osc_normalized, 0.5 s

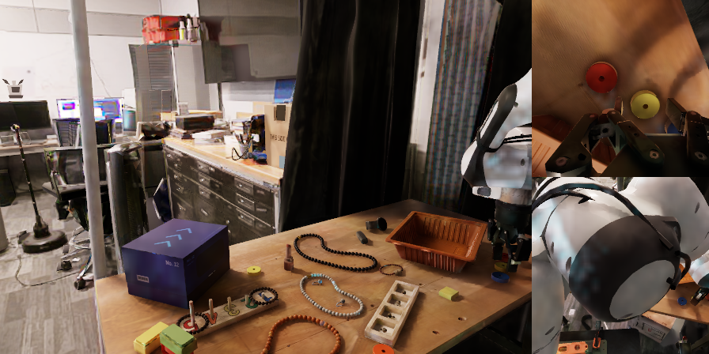R 301 -509 16, 0 0 -100, -69 73 0, 54. Camera 128 478 466, 70 -67 -25, -69 -72 -3

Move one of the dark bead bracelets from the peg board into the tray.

[0.047, 0.079, 0.439, -0.002, 0.002, -0.038, 0.42]
